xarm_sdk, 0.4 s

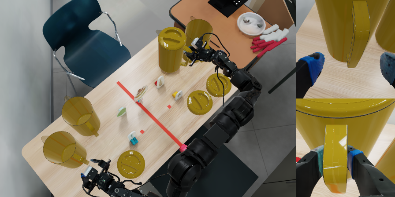R 401 -344 240, 87 18 -45, 21 -98 0, 14. L 308 413 234, 88 18 -43, 22 -97 4, 63. Camera 24 312 1415, 26 -26 -93, -71 -71 0
right.set_servo_cartesian([401.5, -344.3, 240.3, 179.4, -63.1, 12.5])
right.set_gripper_position(133)
left.set_servo_cartesian([307.5, 413.1, 234.4, 174.2, -64.2, 18.1])
left.set_gripper_position(582)

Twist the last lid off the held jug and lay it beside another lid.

right.set_servo_cartesian([405.4, -345.4, 251.6, 179.4, -65.3, 12.5])
right.set_gripper_position(0)
left.set_servo_cartesian([307.5, 413.2, 234.2, 174.2, -64.1, 18.1])
